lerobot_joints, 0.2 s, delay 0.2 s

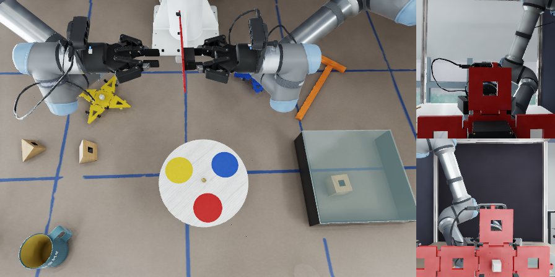R joints 32 -63 77 35 111 23, 378 -76 283, 1 100 0, 100 -1 -1, 33. L joints -31 -125 -72 -214 -111 -22, 378 17 280, -1 -100 0, -100 1 0, 41. Camera 846 8 819, -41 7 -91, 5 100 5
{"right_j1.pos": 32.4, "right_j2.pos": -63.2, "right_j3.pos": 76.6, "right_j4.pos": 35.0, "right_j5.pos": 110.7, "right_j6.pos": 23.0, "right_grip.pos": 38, "left_j1.pos": -30.6, "left_j2.pos": -125.1, "left_j3.pos": -71.6, "left_j4.pos": -214.1, "left_j5.pos": -110.5, "left_j6.pos": -21.8, "left_grip.pos": 47}

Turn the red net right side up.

{"right_j1.pos": 30.4, "right_j2.pos": -58.0, "right_j3.pos": 74.2, "right_j4.pos": 31.4, "right_j5.pos": 109.4, "right_j6.pos": 21.3, "right_grip.pos": 36, "left_j1.pos": -30.6, "left_j2.pos": -125.1, "left_j3.pos": -71.6, "left_j4.pos": -214.0, "left_j5.pos": -110.6, "left_j6.pos": -21.8, "left_grip.pos": 1}
